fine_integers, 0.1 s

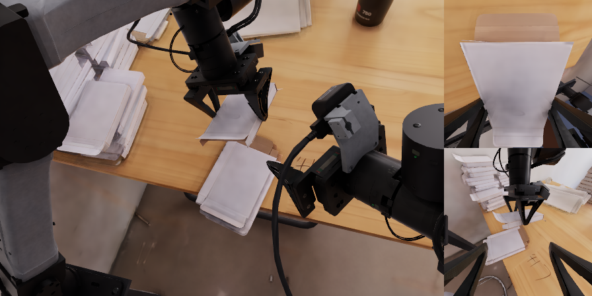R 250 -31 178, 51 74 -44, 82 -57 -1, 97. L 327 73 115, -27 -35 -90, -9 -92 38, 87. Camera 40 -10 558, 43 19 -88, 23 -97 -10
24975,-3121,17774,-20549,-10657,-12709,9749,32691,7338,11507,27381,-1914,-3486,8651

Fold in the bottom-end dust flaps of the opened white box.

25595,-2281,17045,-20499,-10687,-12830,9784,32591,7600,11501,27396,6259,-4966,8360
